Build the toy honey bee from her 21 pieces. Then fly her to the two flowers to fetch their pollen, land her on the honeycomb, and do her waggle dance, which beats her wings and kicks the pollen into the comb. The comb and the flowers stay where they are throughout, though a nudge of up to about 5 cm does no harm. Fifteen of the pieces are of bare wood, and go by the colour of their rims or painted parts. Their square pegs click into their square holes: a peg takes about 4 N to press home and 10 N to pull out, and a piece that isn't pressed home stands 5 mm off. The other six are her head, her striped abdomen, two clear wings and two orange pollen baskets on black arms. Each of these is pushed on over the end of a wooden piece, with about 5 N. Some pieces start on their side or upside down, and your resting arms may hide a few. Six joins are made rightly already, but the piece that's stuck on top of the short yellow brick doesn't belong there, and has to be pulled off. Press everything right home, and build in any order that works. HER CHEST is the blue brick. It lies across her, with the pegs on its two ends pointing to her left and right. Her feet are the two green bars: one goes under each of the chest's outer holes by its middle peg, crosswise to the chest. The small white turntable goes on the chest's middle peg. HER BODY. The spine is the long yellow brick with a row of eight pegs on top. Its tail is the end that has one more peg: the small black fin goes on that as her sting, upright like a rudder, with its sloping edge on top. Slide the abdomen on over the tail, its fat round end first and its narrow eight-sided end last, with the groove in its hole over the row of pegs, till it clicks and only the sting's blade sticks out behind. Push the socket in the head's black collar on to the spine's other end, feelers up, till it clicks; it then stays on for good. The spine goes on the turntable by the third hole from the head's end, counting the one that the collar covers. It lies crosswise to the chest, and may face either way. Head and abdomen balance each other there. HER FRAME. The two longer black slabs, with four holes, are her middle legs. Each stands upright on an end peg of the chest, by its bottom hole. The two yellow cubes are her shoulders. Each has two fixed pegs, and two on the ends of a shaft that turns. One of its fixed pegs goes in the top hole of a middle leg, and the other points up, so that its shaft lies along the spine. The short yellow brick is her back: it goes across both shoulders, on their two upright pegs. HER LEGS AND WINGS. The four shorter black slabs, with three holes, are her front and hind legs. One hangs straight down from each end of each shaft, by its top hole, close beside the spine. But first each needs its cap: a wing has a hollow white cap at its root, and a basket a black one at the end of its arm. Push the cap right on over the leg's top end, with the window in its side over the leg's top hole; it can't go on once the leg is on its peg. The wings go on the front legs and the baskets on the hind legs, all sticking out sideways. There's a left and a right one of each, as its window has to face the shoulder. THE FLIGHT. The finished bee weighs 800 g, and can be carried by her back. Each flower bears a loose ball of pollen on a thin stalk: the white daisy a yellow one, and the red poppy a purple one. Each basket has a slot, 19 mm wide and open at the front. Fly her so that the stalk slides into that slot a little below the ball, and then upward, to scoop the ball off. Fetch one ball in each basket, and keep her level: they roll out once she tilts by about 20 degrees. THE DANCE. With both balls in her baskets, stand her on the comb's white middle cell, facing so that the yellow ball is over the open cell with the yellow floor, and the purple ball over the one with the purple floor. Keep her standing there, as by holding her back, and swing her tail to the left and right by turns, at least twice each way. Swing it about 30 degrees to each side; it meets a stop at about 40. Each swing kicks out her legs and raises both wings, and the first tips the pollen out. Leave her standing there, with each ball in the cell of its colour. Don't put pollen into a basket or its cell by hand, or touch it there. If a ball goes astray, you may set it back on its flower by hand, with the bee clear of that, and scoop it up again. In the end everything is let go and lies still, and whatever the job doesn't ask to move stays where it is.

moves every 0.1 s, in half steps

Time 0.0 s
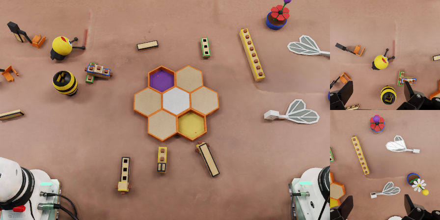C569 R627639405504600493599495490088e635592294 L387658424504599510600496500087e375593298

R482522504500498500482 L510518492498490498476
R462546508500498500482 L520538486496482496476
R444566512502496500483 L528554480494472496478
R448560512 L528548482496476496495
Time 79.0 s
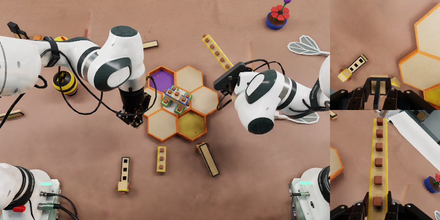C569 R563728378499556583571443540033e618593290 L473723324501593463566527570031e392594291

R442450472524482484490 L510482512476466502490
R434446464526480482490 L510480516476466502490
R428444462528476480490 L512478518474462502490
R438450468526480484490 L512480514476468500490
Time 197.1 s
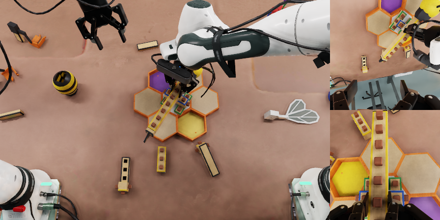C569 R509732356482592464415504553035e605612318 L460672368531577444595470511076e385597304

R500506500500500500513
R500506500500500500509
R502506498
R502506498
R502506498
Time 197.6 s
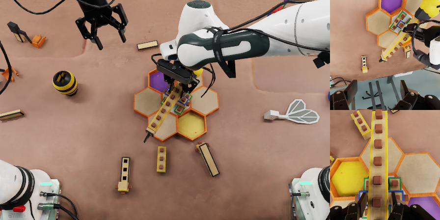C569 R509732356482592464415504553046e605612318 L460672368531577444595470511076e385597304

hold
hold
hold
hold
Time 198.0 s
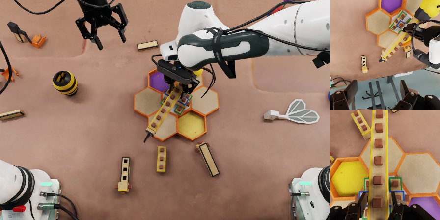C569 R509733355482592464415504553046e605612318 L460672368531577444595470511076e385597304

R502480508
R506462516
R510444522
R514430526
R514420514500498498500
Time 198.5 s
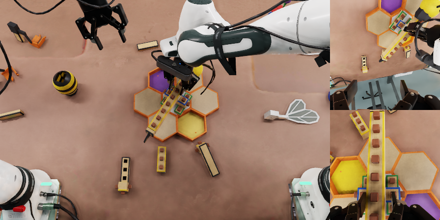C569 R509729358481592465415503553046e605611318 L460672368531577444595470511076e385597304

R510418500500494498500
R492430468504490496500
R476442442506486496500
R468456430508486496500
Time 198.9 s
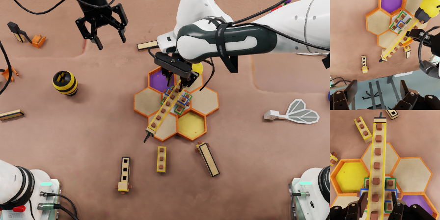C569 R506721356483593467413501549046e606609315 L460672368531577444595470511076e385597304

R462468418508486494524
R464478416510486494524
R464482418510488494523
R462488418512488496511
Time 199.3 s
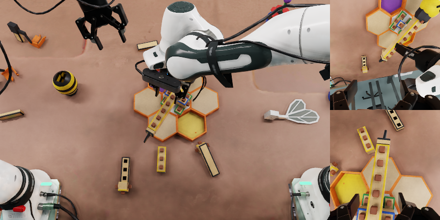C569 R498720343487594469409501541070e602608311 L460672368531577444595470511076e385597304

R462490418514488496500
R462494420514488496500
R462498420514488496500
R460502420512488496500
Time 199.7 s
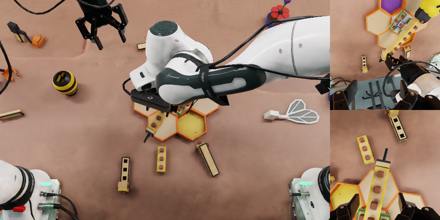C569 R491720331491596475406500533070e599608307 L460672368531577444595470511076e385597304

R458506422512488498500
R456512422512488498500
R452518424512488498500
R450524424510488498500
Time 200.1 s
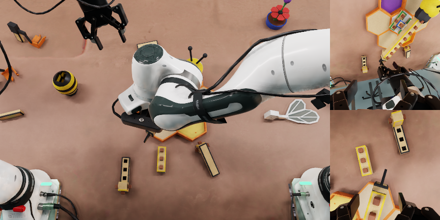C569 R486721320494598481404499526070e595608303 L460672368531577444595470511076e385597304

R446526426510490498500
R442528428508490498500
R438528432508490498500
R436530434508490498500
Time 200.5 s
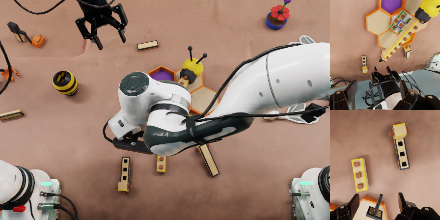C569 R479726306497599487402499517070e589611300 L460672368531577444595470511076e385597304

R434532436510490498500
R436534438510490498500
R436538438510490496500
R436540440510490496500
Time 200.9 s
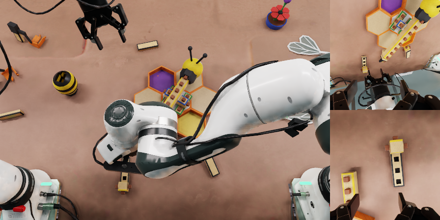C569 R471732295498600492400499509070e582617297 L460672368531577444595470511076e385597304

R440540446510492496500
R454530464506496496500
R464526472506498496500
R470520482506498496500
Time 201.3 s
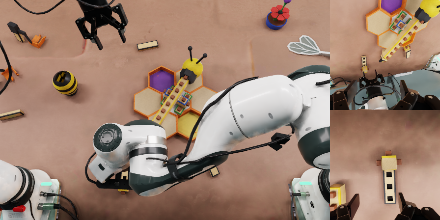C569 R465738287498600495400498504070e575623294 L460672368531577444595470511076e385597304

R474516486506500494500
R476514486506500494500
R478512488504500494500
R482510492504502496500
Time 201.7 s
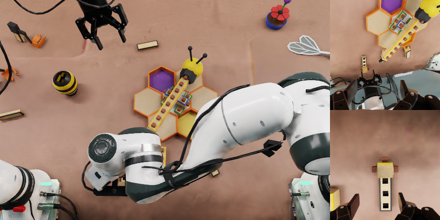C569 R462741283499600497400499501070e572626292 L460672368531577444595470511076e385597304

R484508494504502496500
R486506496504502496500
R486506496504502496500
R486506496504502496500
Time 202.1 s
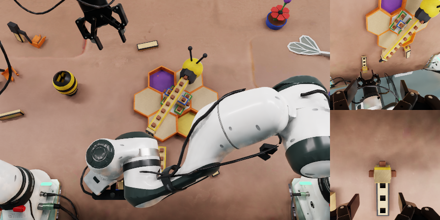C569 R461742281498600498400498500070e571628291 L460672368531577444595470511076e385597304

R490502500504504496500
R492500504502504494500
R494496506502504494500e492516504
R494496508502504496500
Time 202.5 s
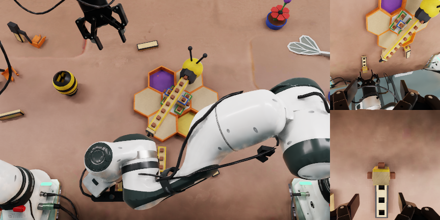C569 R460743281499600499400499499070e570629291 L460672368531577444595470511076e385597304

R494494506502506496500
R496496502500506496500
R496494502
R496496500
